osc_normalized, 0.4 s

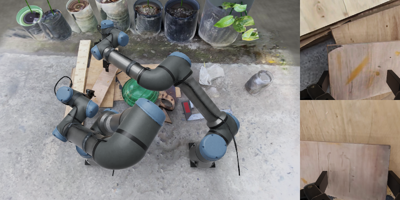R 569 294 67, -32 9 -94, 91 -26 -33, 88. L 292 373 66, 32 -9 -94, 91 -25 33, 88. Camera -196 4 1071, 46 0 -89, 2 -100 1

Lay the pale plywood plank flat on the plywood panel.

[-0.005, -0.001, -0.086, 0.000, 0.000, 0.000, -1.00, -0.003, 0.000, -0.093, 0.000, 0.000, 0.000, -0.99]
